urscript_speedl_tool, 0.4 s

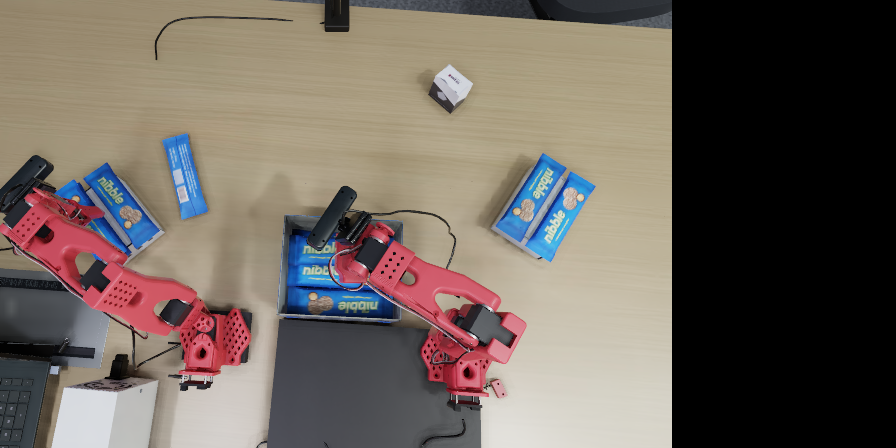R 9 609 111, -17 98 12, -3 12 -99, 35. L -407 629 160, -19 97 13, -75 -6 -66, 44. Camera 700, 0 97 25, 100 0 0

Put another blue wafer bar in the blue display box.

speedl(in_tool([-0.009, 0.001, -0.014, 0.01, -0.01, 0.00]), a=5) # right
rq_move(144) # right
speedl(in_tool([0.002, -0.001, 0.002, 0.00, -0.01, 0.00]), a=5) # left
rq_move(202) # left
